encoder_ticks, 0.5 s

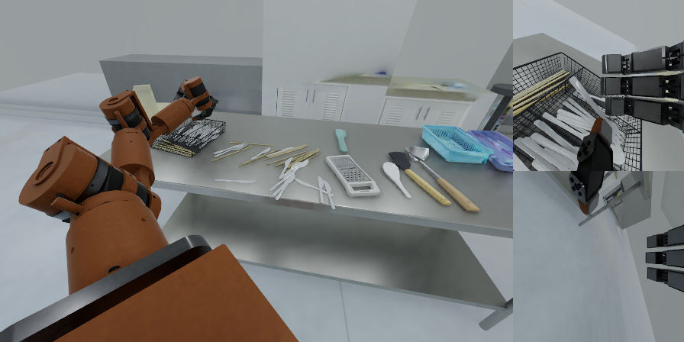R joints 109 -80 -140 -45 -98 94 148, 501 -438 -226, 58 12 -81, -15 99 5, 114, tips -129 -30 147, -227 -163 111, -204 -195 108, -176 -221 95. L joints -31 14 -160 52 -14 -52 146, 440 1097 93, -50 -1 -86, -46 85 26, 13, tips -133 70 119, -117 89 115, -86 107 113, -63 131 104. Torso joints 385. Base. Head 53 35. Camera 57 44 513, 50 65 -57, 80 -60 0
3286,1132,451,1532,928,3123,3727,114,-129,-30,147,-227,-163,111,-204,-195,108,-176,-221,95,1690,2209,230,2642,1892,1459,3710,13,-133,70,119,-117,89,115,-86,107,113,-63,131,104,385,0,0,2048,2650,2442

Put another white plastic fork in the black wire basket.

3286,1132,451,1532,928,3123,3727,114,-129,-30,147,-227,-162,111,-203,-194,109,-176,-221,95,1648,2223,361,2649,1875,1460,3632,24,-133,67,122,-124,96,120,-96,118,120,-72,142,109,385,0,0,2048,2649,2443
